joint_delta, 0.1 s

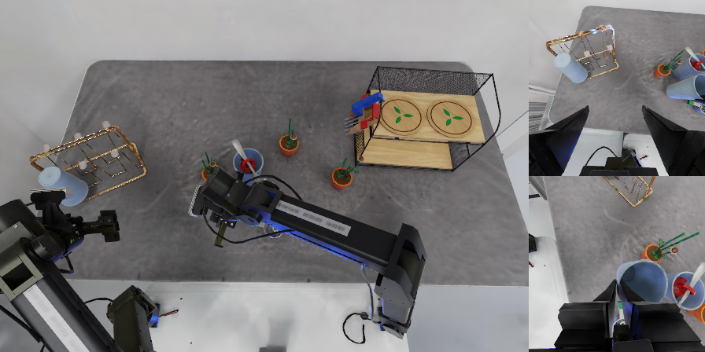R joints 62 110 96 -45 1 -14, 233 120 145, 21 44 -87, 96 -28 10, 3. L joints 42 49 68 -79 21 30, 177 372 246, 56 6 -82, 10 -99 0, 90. Camera -7 2 887, 41 1 -91, 1 -100 -1

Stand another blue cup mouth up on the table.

R510554578414518489497 L502498499502502501501
